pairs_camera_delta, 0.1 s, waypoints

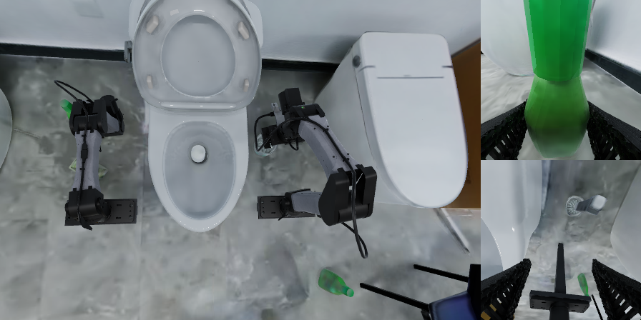R 131 -69 910, -15 19 97, 97 -17 19, 93. L -714 -200 1122, -99 -10 4, 10 -96 25, 73. Camera 1309, 16 -18 -97

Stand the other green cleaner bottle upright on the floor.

R: position x=+0 y=+0 z=+0 rotation rx=+0.0 ry=+0.0 rz=+0.0 grip=+1 | L: position x=+0 y=+5 z=+11 rotation rx=+2.7 ry=+0.4 rz=+1.2 grip=-41
